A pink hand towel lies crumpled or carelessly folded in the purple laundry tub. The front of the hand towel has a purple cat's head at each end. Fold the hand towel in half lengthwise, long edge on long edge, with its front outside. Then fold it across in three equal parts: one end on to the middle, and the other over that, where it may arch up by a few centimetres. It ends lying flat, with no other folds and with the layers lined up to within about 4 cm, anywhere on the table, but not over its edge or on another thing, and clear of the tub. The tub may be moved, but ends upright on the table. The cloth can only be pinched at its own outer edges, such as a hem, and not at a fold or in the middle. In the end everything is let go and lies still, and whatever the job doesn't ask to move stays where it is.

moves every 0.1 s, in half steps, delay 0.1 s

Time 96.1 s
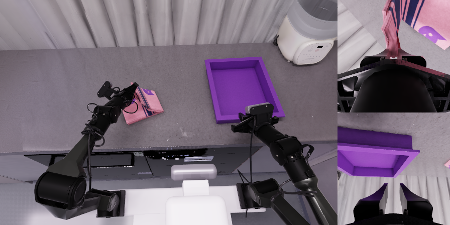C560 R567660341483558579402501479021 L455667374518558580434567466011

L496504498498502501490
L492508495
L487518492497504499490
L481528489494504499490
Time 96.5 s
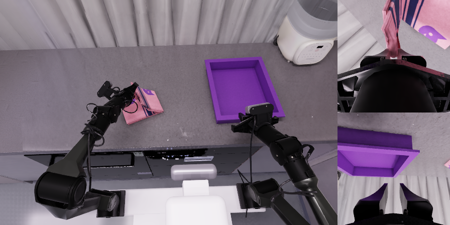C560 R567660341483558579402501479021 L455667374519558580434567467011

L477538486493504497490
L477540486493504497490
L479544485493504497490
L480550484493504497490
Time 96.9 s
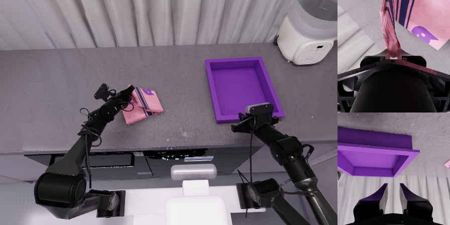C560 R567660341483558579402501479021 L451670373521558579434568467011

L481554481493502497490
L484556482493502497490
L485556481493502497490
L490556480493504497490
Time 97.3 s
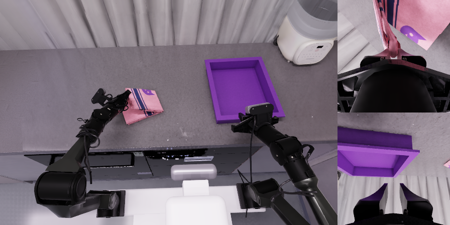C560 R567660341483558579402501479021 L445678372519558579434567466011

L501542483492506495490
L512526485493508493490
L523514488495510489515
L527512487495510489515
